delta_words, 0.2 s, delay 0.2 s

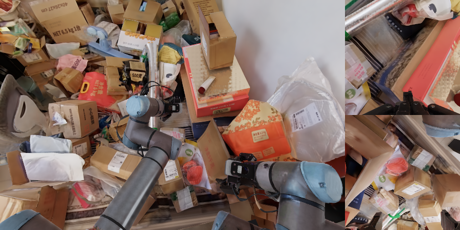R 190 618 167, -39 87 31, -63 -1 -77, 88. L 12 688 492, 45 75 48, 45 -66 61, 0. Camera 1115, 0 83 56, 100 0 0

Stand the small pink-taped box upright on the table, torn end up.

R right 0 tipaway 0 L left 20 down 88 near 45 tipnear 18 ccw 31 tipright 18 open 1
